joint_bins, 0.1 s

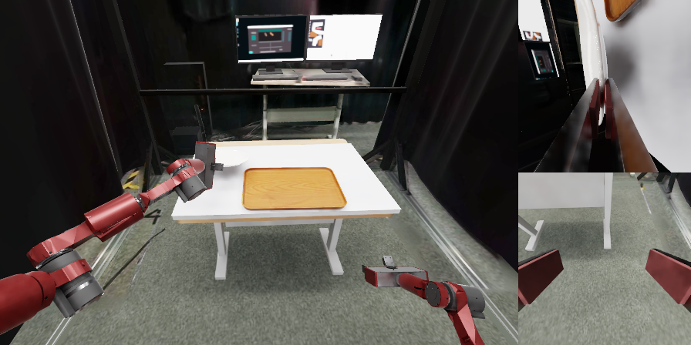R joints 110 -77 -86 -78 18 53 -9, 621 -422 -191, 72 1 -69, 0 -100 -1, 92. L joints -142 -94 143 -53 1 42 44, 897 159 85, 84 -20 -51, -49 12 -86, 5. Torso joints 348. Base. Camera 89 0 588, 83 -1 -56, -2 -100 -1

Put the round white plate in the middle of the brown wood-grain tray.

128 128 128 128 128 128 128 255 130 122 131 122 133 135 124 0 128 128 128 128
